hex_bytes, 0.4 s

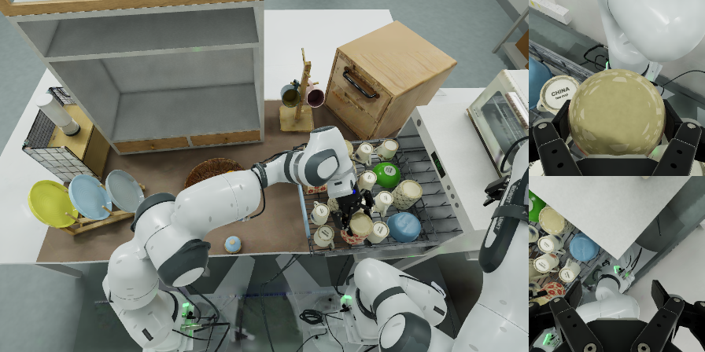R 592 659 254, 0 100 -1, 72 -1 -70, 88. L 302 857 291, 42 71 -57, -81 1 -58, 80. Camera 1090, 0 87 49, 100 0 0

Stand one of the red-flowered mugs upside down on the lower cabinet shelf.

8008008008008008000007AA8184AF8857FE7898D7
